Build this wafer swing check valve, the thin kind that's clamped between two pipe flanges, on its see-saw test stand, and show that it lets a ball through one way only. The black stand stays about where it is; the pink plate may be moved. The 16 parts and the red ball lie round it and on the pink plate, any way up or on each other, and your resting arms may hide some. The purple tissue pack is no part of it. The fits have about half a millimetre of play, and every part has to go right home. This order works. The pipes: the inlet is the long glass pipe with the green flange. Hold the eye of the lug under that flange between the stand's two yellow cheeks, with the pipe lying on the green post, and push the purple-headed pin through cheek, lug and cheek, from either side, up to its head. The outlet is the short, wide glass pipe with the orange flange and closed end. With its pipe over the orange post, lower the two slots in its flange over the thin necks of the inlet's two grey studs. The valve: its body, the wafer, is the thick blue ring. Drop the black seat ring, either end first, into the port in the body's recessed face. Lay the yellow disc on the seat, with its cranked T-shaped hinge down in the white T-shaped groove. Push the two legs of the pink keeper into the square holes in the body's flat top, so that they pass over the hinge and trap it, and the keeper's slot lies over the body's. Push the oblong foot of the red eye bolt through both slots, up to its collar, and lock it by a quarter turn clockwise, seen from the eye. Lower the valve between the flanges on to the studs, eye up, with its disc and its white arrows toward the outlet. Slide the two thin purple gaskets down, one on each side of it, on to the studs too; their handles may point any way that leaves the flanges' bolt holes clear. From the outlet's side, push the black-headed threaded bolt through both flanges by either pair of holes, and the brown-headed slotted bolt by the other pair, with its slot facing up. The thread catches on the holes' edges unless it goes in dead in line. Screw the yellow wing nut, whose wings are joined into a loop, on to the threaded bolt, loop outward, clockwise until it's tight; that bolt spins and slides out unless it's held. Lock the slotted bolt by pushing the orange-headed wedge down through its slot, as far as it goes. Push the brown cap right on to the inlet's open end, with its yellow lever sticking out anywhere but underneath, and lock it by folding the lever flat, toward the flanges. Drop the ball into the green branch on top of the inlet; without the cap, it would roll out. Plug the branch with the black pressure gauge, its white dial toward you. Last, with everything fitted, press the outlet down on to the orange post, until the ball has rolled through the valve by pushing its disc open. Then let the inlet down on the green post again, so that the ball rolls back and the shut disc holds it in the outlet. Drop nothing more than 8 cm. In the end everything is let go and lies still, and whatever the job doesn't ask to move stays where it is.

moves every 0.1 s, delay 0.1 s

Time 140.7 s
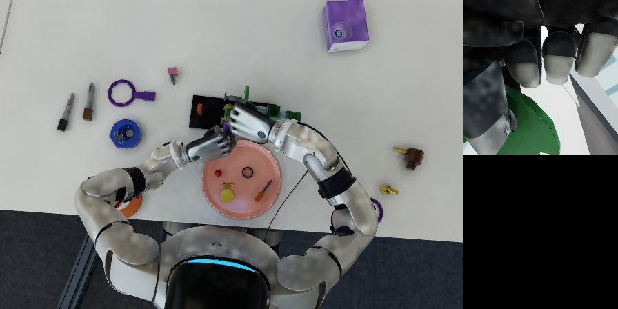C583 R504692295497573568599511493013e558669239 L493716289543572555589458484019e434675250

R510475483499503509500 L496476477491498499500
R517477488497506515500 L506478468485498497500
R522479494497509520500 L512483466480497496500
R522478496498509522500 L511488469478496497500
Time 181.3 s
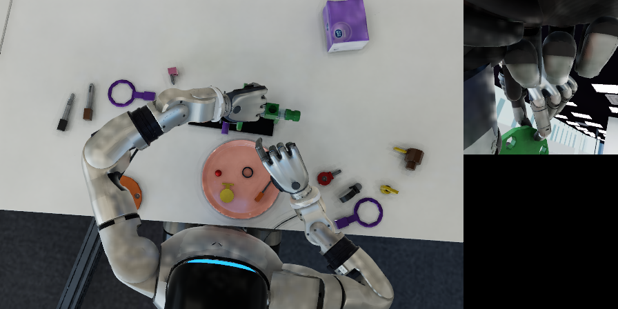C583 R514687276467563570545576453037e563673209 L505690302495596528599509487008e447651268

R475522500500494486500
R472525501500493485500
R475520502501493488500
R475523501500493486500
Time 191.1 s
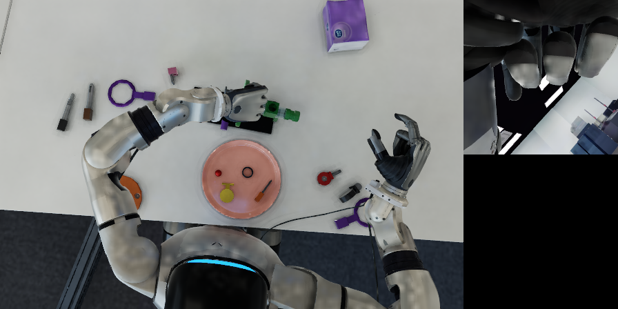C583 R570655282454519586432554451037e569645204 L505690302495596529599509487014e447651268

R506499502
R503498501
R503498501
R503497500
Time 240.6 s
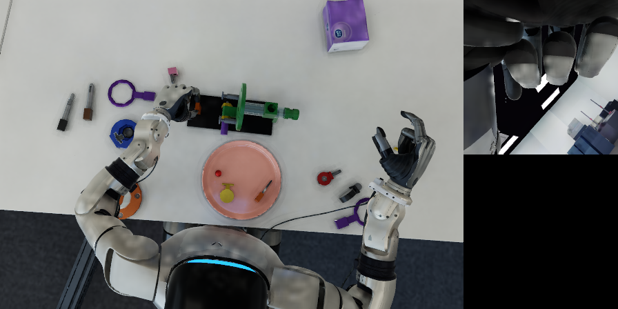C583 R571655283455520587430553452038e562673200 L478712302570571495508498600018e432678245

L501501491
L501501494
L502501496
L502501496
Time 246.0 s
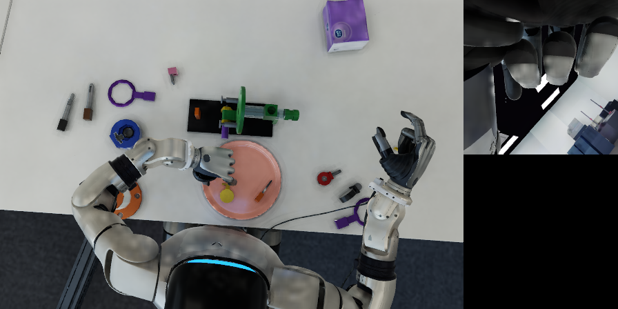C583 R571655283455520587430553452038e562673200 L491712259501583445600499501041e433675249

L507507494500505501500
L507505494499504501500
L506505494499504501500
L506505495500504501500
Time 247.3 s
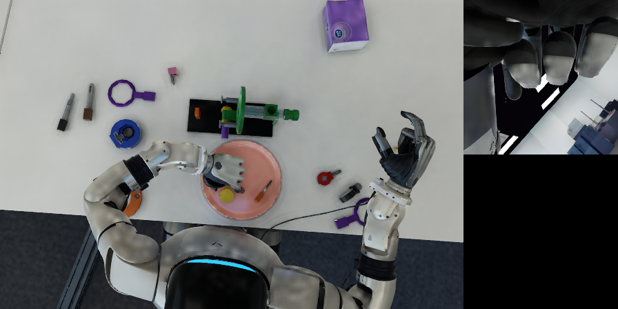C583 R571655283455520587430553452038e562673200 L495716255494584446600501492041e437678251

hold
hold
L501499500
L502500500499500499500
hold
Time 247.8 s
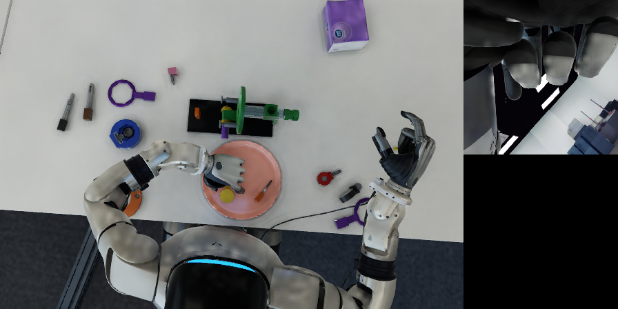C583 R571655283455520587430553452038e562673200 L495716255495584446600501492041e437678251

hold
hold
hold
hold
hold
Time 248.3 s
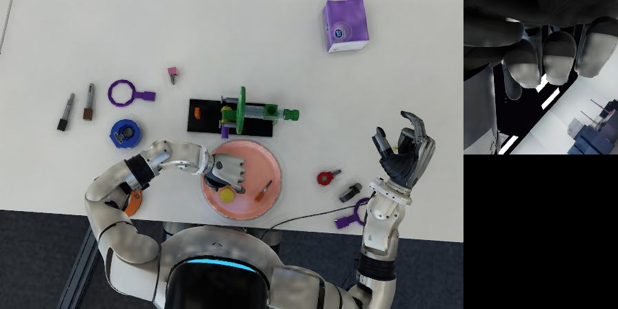C583 R571655283455520587430553452038e562673200 L495716255495583445600501492041e437678251

L500504497
L500507495
L499510494
L498509496
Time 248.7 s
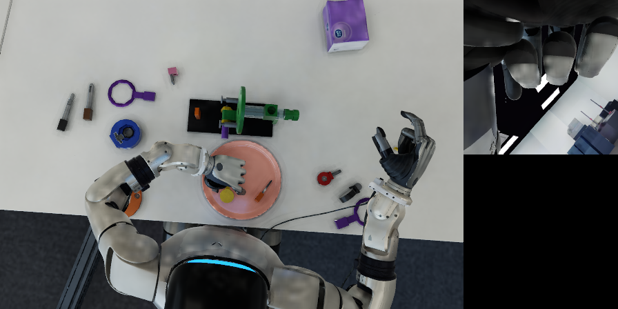C583 R571655283455520587430553452038e562673200 L496717254496583445600500491041e437679250

L499509496
L499509496
L499509495
L498508496
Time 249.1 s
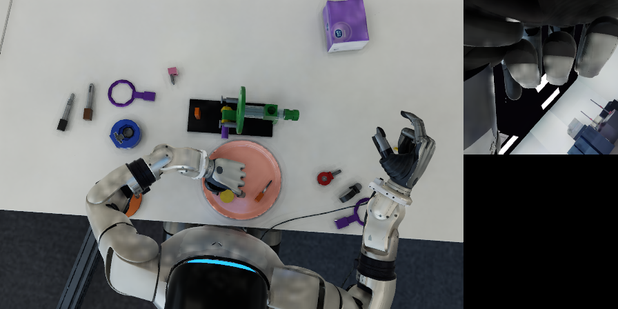C583 R571655283455520587430553452038e562673200 L495719253496583445600500491041e438680249

L499506497
L499504498
L499503499500499501460
L499502499500499501460
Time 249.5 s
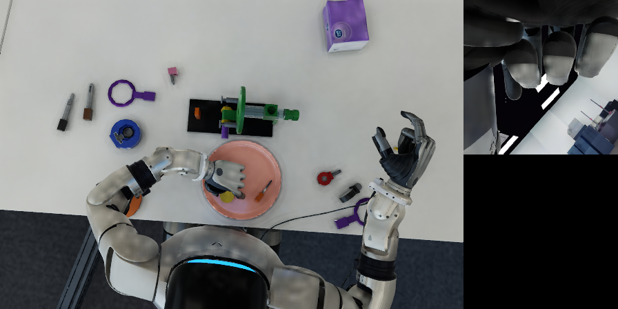C583 R571655283455520587430553452038e562673200 L495721252496583445600500491036e438680248

L499502499500499501472
L499502499501500501472
L498502499501500501472
L498502500
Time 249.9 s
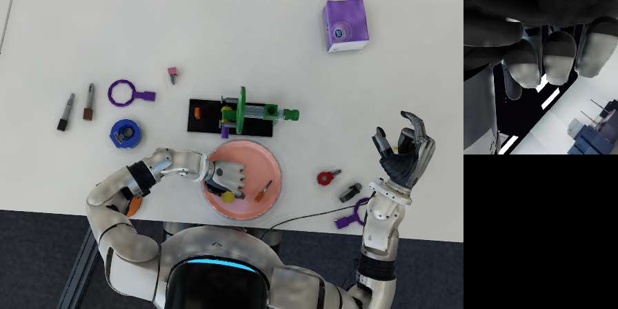C583 R571655283455520587430553452038e562673200 L496721252496583445600500492032e437680248

L498501500
hold
L498501500
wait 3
R486504498497494504500 L499487500
R472509496494487507500 L498472500
R475507497495489507500 L501473500
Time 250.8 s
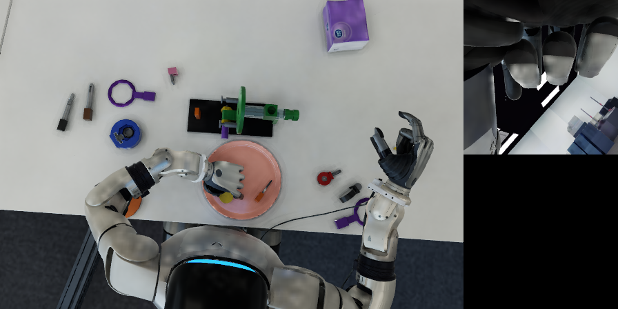C583 R569656282452521585431551448038e562673199 L494720252493584446600503492032e436680247

R472507497495488507500 L498474498499492494490
R467510496494486509500 L489478497499484493490
R474508496495488507500 L491481499500487493490
R472508496495487508500 L494481503502486491490
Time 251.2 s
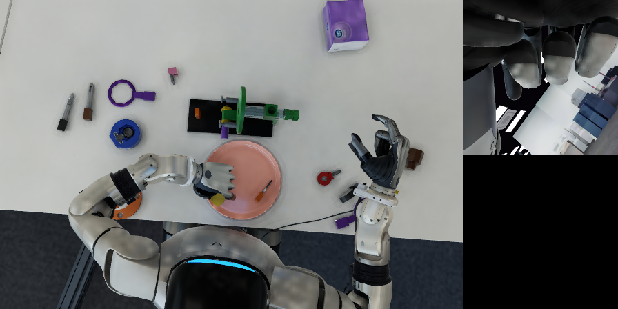C583 R559658281438521576436542436038e561673197 L489714250499583444600503503032e429677243

R467510495493485508500 L491483504501484491490
R473508496495488507500 L491487503500487493490
R472510496494488507500 L493485506501486492490
R467511495493486509500 L490485507501483492490
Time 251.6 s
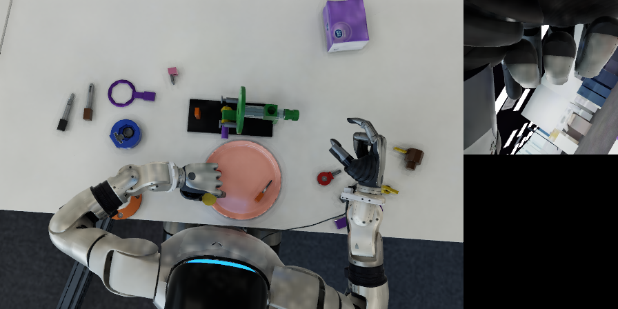C583 R550661280426520565443533425038e561673197 L484710250512583446598498519032e423673236

R473509496494488507500 L491488506501486494490
R471509496494487508500 L493486509502486493490
R467510495493485509500 L490487509501483493490
R473508496494488507500 L491490507500486495490
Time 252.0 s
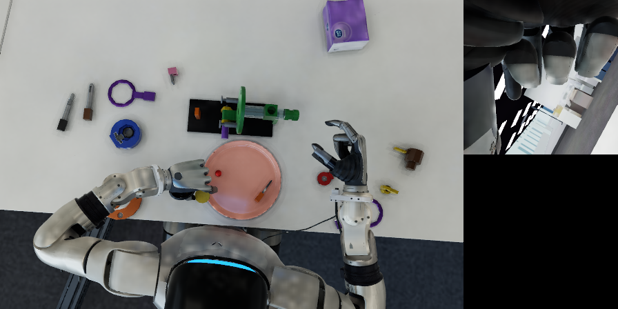C583 R541664279416518552453524415038e560673197 L479708251525582449593494536032e419668230

R471509495494487508500 L491488510501485494490
R466511495493485509500 L489488511501483493490
R458513493491482511500 L482489511500478493490
R456514493490481511500 L484488515501477493490e495483481
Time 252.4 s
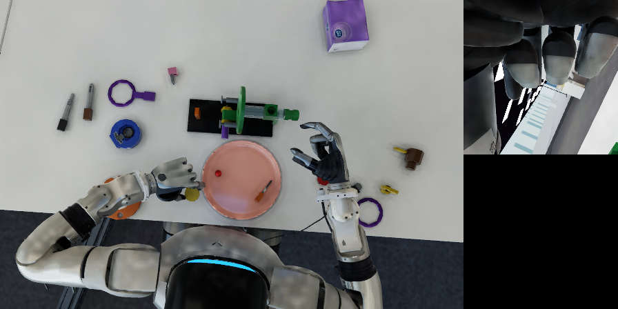C583 R531667278408513536465514407038e560675199 L474707252537580453584493554032e415661224

R456514492490481512500 L483488517501477493490e497485482
R456514492490480512500 L483488519502477494490
R456515492490480512500 L481489520502477495490
R456516492490481511500 L481490520501477495490
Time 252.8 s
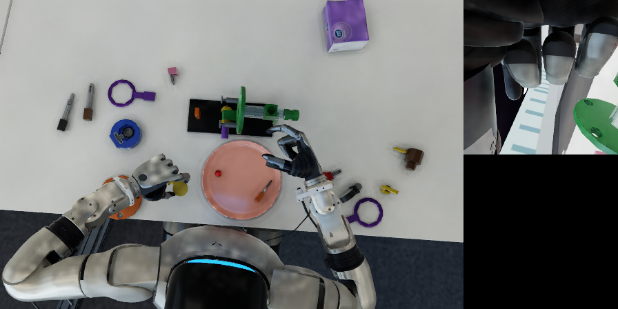C583 R516670276401503514486502401038e558679205 L467705255552577464566491574032e414655218

R456516492490481511500 L481491520501477495490
R456516491490480510500 L480492521501476495490
R456516491490480510500 L479494521500476496490
R456516491490480510500 L478495521500476496490
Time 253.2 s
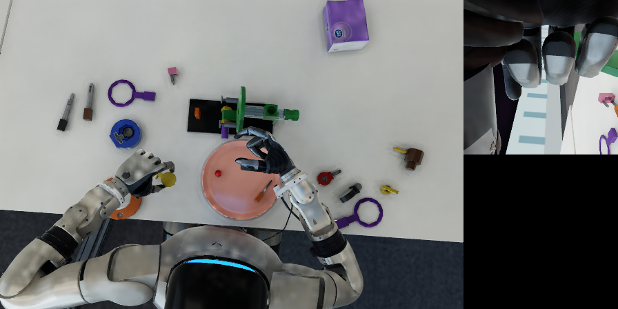C583 R502675275401490493508492401038e554684211 L461703260563575477544490589032e414653213

R455515491490480510500 L478496521499476497490
R455515491490480510500 L477497521499475497490
R469510492494486506500 L477498520499475498490
R484506493497492502500 L478499519498476497490
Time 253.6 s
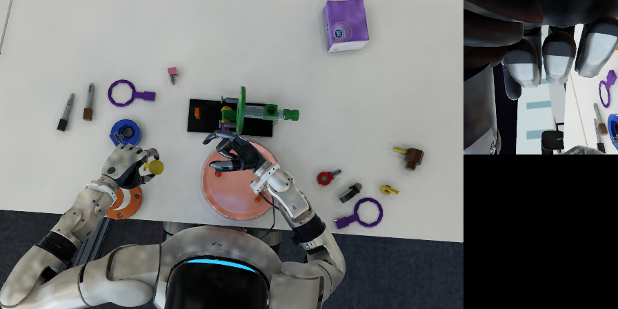C583 R488679273406476474530483406038e548688218 L454702266569573494518491598032e415654210

R494501495500496500500 L478499520498476498490
R495499496 L478500521498476498490
R496499497 L477501521498476498490
R496499497 L477503520497476498490
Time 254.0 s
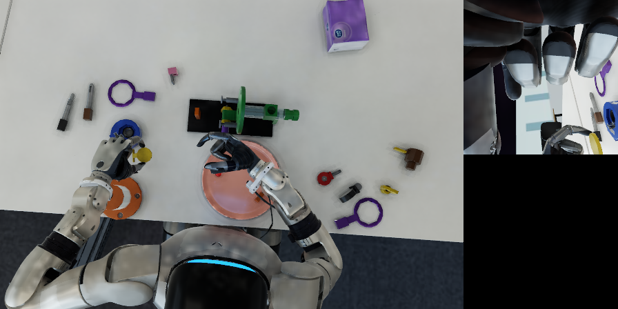C583 R486681273407475471533482408038e547689219 L447702273569571511491493599032e415657210

R497499497 L477505520497476498490
R498499498 L476506520497476499490
R498499499 L483505512497483500490
L484506510497485500490
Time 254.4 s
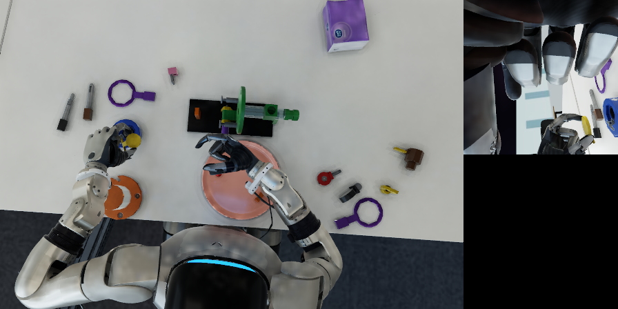C583 R485681272408475470535482408038e547689219 L441703281566570527466496594032e416662213

L486505511498486500490
L486504514499486500490
L487505510499488501490
L489506507499491501490
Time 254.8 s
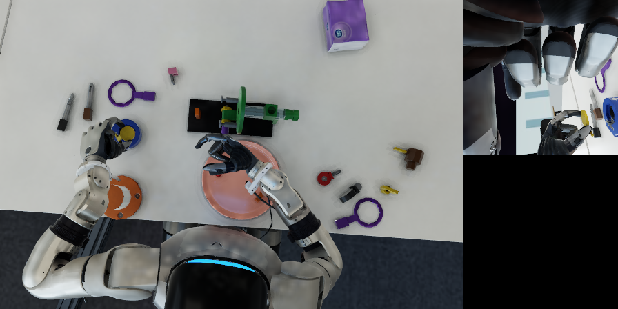C583 R485681272408475470535482408038e547689219 L438704285562570535453499588032e417666217

L492507506500494500490
L493507506500495500490
L494506506500495500490
L494505506501495501490
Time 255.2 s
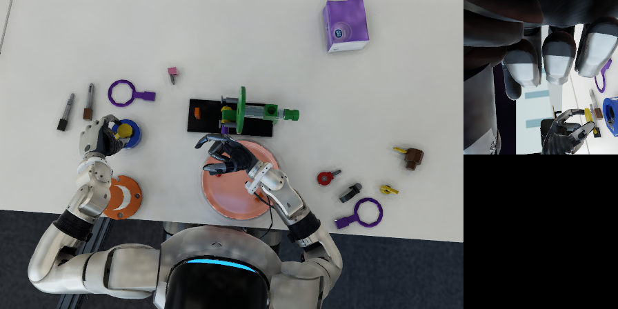C583 R485681272408475470535482408038e547689219 L436706287561570537447500585032e418668219

L494505505501495501490
L495503504501497501490
L496500503
L497498502
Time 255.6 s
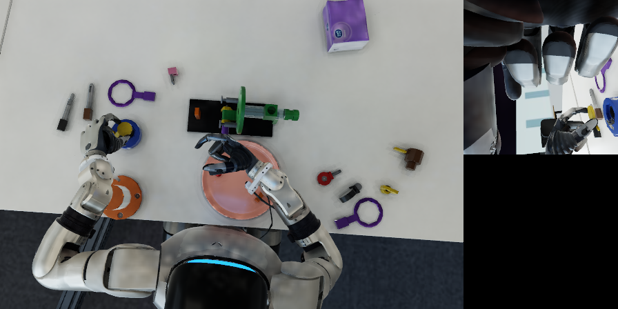C583 R485681272408475470535482408038e547689219 L435708288559570539444501583032e418670220

L497497503
L497497503
L498497502
L498498502
L498498502
L499499501
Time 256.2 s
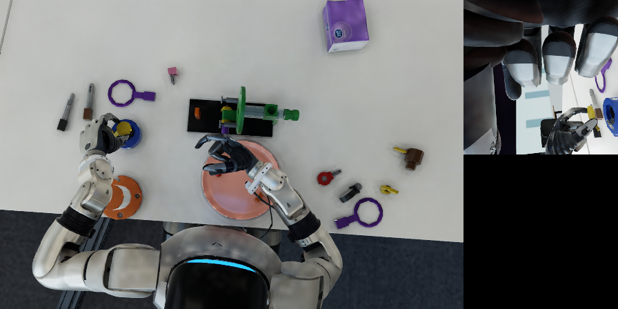C583 R485681272408475470535482408038e547689219 L435708288559571540444500583032e418670220

hold
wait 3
L500504500
L499508500
L500511500500500501490
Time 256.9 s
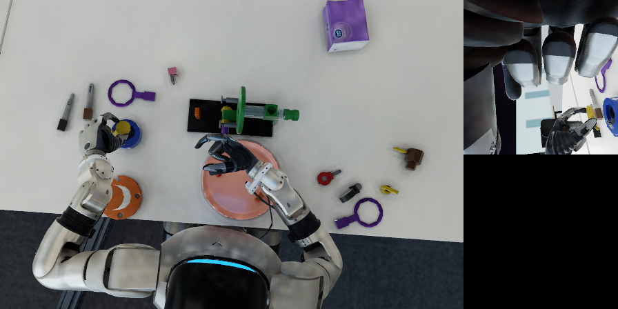C583 R485681272408475470535482408038e547689219 L434708289558570541443499582032e418670220

L501509499
L501508498
L501509498
L501510498
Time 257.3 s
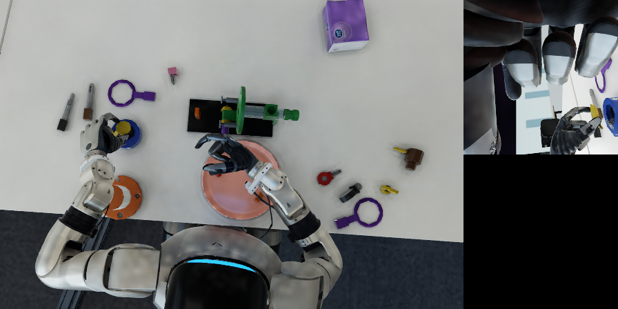C583 R485681272408475470535482408038e547689219 L434710289557571542443498582032e419671220

L501511498
L501507499
L502504499
L502502499
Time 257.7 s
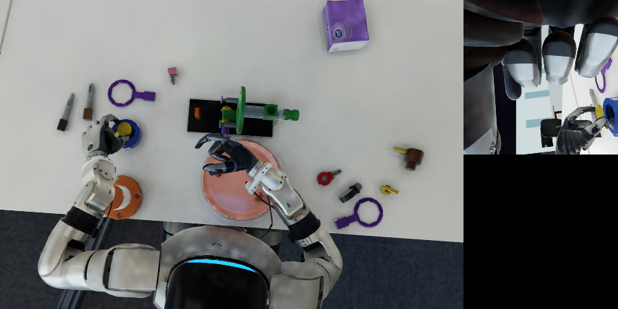C583 R485681272408475470535482408038e547689219 L434713289557571541443498582032e419672220

L502502498
L502502498
L502502498
L502502499
L501502499
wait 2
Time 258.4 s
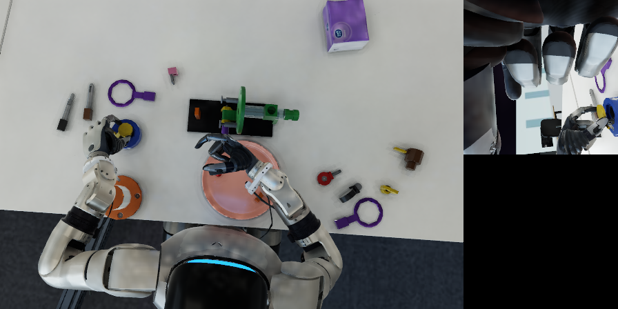C583 R485681272408475470535482408038e547689219 L435713289558571541444499583032e420672220

hold
hold
L500502500500501501490
L500504499
L500505499
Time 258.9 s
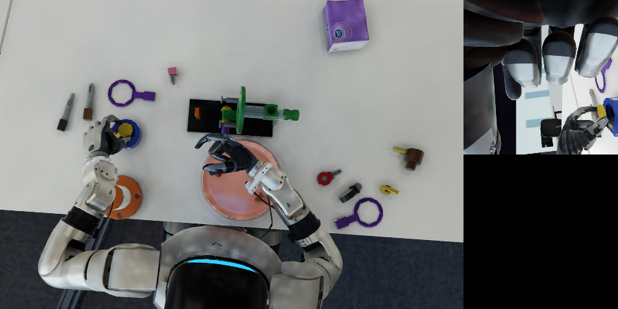C583 R485681272408475470535482408038e547689219 L434714288558571540444499583032e420672220

L500505500
L500504500
hold
hold
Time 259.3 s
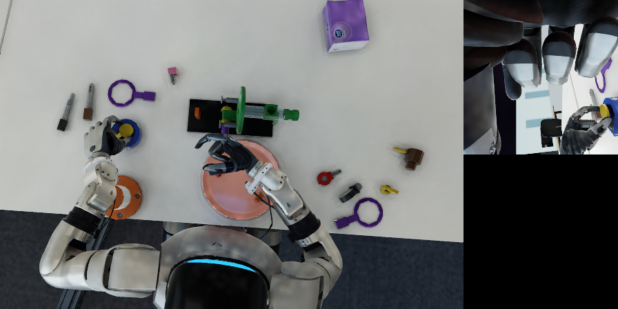C583 R485681272408475470535482408038e547689219 L434715288557571541444498583032e420673220

hold
hold
hold
L500500499
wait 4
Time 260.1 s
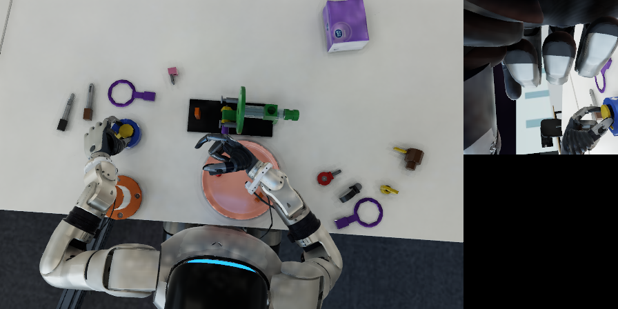C583 R485681272408475470535482408038e547689219 L434715288557572540444498583032e420673220

hold
hold
L500498501
hold
L499498501
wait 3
L500499501499500499490
hold
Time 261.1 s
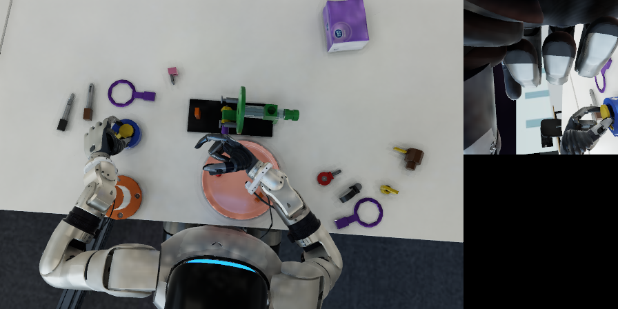C583 R485681272408475470535482408038e547689219 L434715288558571540444498583032e420673220

hold
hold
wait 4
L499500500500500500514
L500500500500500500513
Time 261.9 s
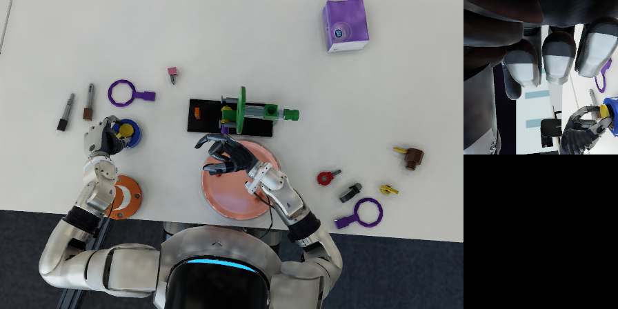C583 R485681272408475470535482408038e547689219 L434715288558571539444500583032e420672220

L500500500500500500512
hold
hold
hold
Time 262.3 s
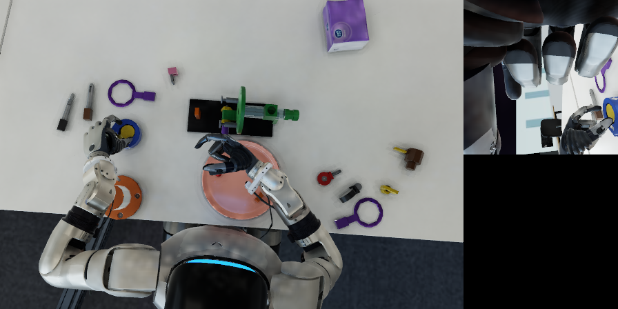C583 R485681272408475470535482408038e547688219 L434715288558571540444500583038e419672220

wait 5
R515491502502507497500 L494491496501501501500
R529482504505513493500 L487481492501502502500
R539476505508517491500 L493479498504506508500
R539475506508518492500 L504482508507510512500
R527483505506513495500 L507491509506508510500
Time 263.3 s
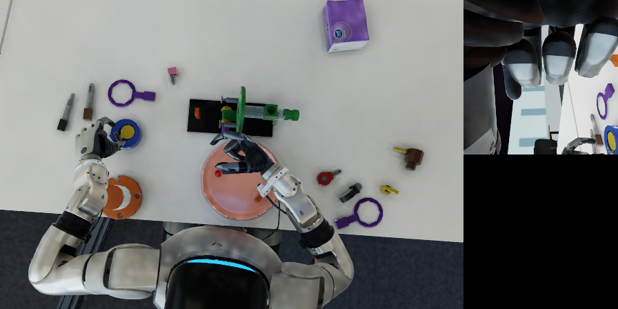C583 R494676273403485482520486403038e552686215 L432710287556573538448495585038e418668218

R528484505506513494500 L505496507505509512500
R533485506506514493500 L506497508505510515500
R528488504505512494500 L505497507505508513500
R528486505506512494500 L506499506505508513500
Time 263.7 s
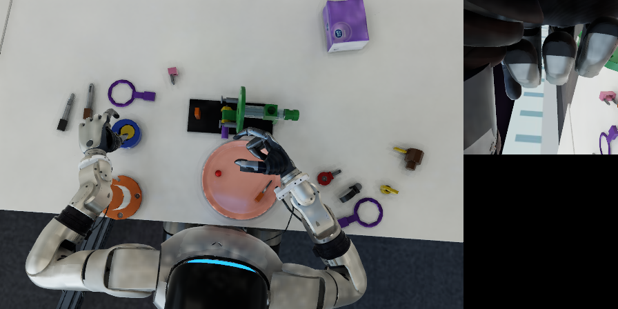C583 R504671274400494497504492400038e557682211 L434708290550578538460483590038e417667221

R533485505507515492500 L506499507505509515500
R528489505505512493500 L506499507504508512500
R529488505506513493500 L505500506505509513500
R534487506507515492500 L506499508506510515500
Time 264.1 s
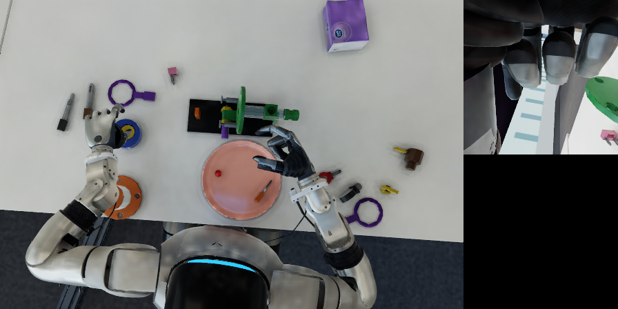C583 R514666276401501511489499401038e559678206 L437707293542582538472473592038e417666225

R528490504505512494500 L504499507505508512500
R529488505507513493500 L505500507505508513500
R534487506507515492500e507485489 L505500508505510515500
R528490504506512493500e507485490 L504499507505508513500
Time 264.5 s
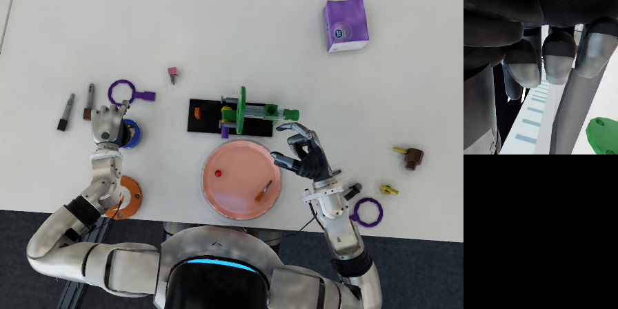C583 R523663277404508526475506403038e561675203 L439706296535585539486464592038e417666227

R530489505507513493500 L504501506505508514500
R536489506507516492500 L506501508506510515500
R545489507508519489500 L509500512507512518496
R547488508509520488500 L509501511507513519500
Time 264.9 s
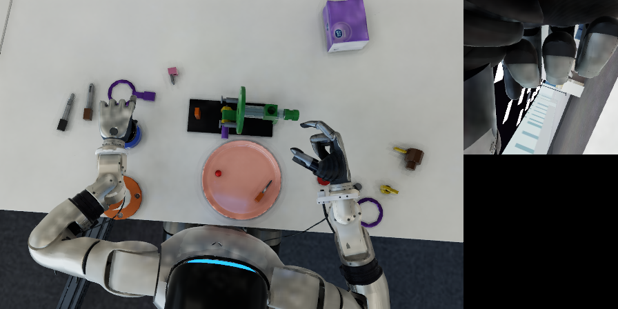C583 R533660278410513541461514409038e562672199 L442706299525588541503457590038e418667231

R547488508510520488500 L510502511507513519500
R547489507509521487500 L510504510507513519500
R547491506509521487500 L511504510507513519500
R548492506509521488500 L510504510507514519500
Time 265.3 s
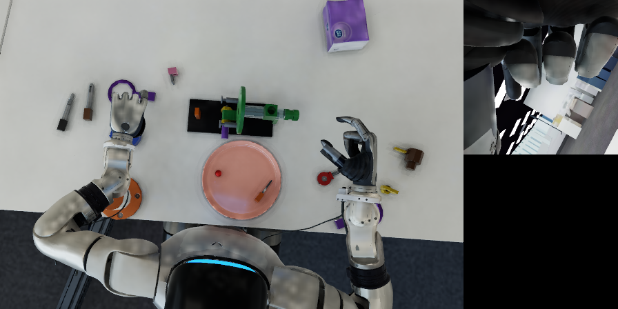C583 R549656280425519563443531424038e562671198 L445706304512587547529452582038e420667236

R548493506509521488500 L510504511507514519500
R548493506509521488500 L510504511507514519500
R547495505509521487500 L511504512507514519500
R548498505509521487500 L511504512507513520500
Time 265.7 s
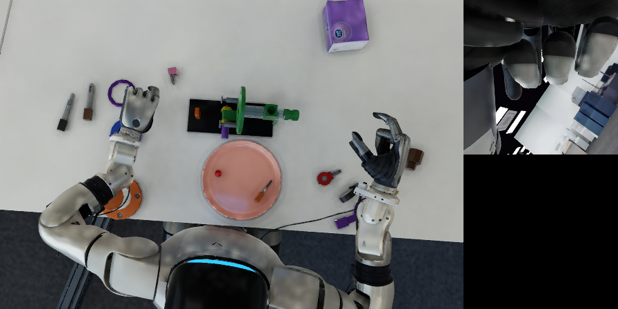C583 R562655282441519579433543439038e562672198 L448706307503585552549453573038e422668239

R532500503505514491500 L511505512508514519495
R517501501502507495500 L511505511508514519495
R507500499500502497500 L511506511507514519500
R505499499 L511505512507514519500
